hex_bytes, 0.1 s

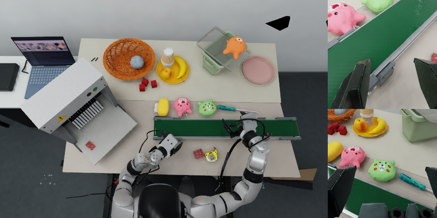R 289 808 271, -34 43 84, 93 1 37, 82. L 61 926 202, 63 50 60, 69 1 -73, 48. Camera 1034, 0 93 36, 100 0 0

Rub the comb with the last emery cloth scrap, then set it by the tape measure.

8008008008008008000008047627AC89E80C7AB685
